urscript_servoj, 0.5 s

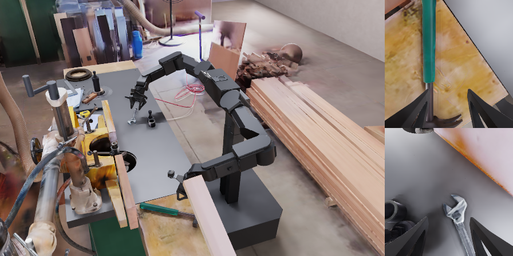R joints -55 76 70 -84 -72 41 24, 544 -379 95, 45 57 -69, 76 -65 -3, 56. L joints 53 -84 -67 88 78 -29 -49, 501 473 93, 35 -23 -91, -56 -83 -1, 51. Torso joints 100. Base. Camera 825 1562 1249, -27 -78 -56, -94 33 0
servoj([-0.9563, 1.3257, 1.2303, -1.4734, -1.2540, 0.7074, 0.4254]) # right
rq_move(113) # right
servoj([0.9237, -1.4603, -1.1708, 1.5367, 1.3643, -0.5073, -0.8501]) # left
rq_move(124) # left
set_torso([0.100])
set_base([0.000, 0.000, 0.0000])

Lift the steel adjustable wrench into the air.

servoj([-0.9545, 1.3372, 1.2212, -1.2615, -1.1149, 1.0051, 0.2418]) # right
rq_move(115) # right
rq_move(121) # left
set_base([0.000, 0.000, 0.0004])
